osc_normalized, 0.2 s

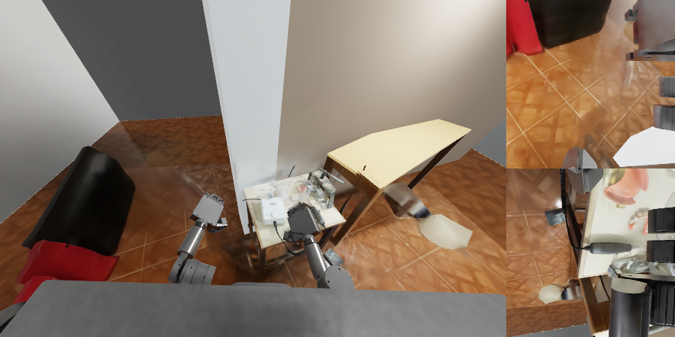R 412 -192 129, 18 -43 -88, -92 23 -31, 60, tips -59 -58 142, -75 -126 141, -52 -146 140, -5 -90 64. L 430 229 154, -3 34 -94, 97 24 6, 75, tips -58 70 137, -72 151 129, -53 183 130, -11 105 32. Base. Camera 58 -1 807, 73 5 -68, 3 -100 -3

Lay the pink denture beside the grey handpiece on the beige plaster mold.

[-0.050, 0.062, 0.048, 0.001, -0.010, -0.004, -0.01, 0.000, 0.000, 0.000, 0.000, 0.000, 0.000, 0.000, 0.000, 0.000, 0.000, 0.000, 0.000, 0.000, 0.000, 0.000, 0.000, 0.000, 0.000, -0.19, 0.000, 0.000, 0.000, 0.000, 0.000, 0.000, 0.000, 0.000, 0.000, 0.000, 0.000, 0.000, 0.000, 0.000, 0.000]
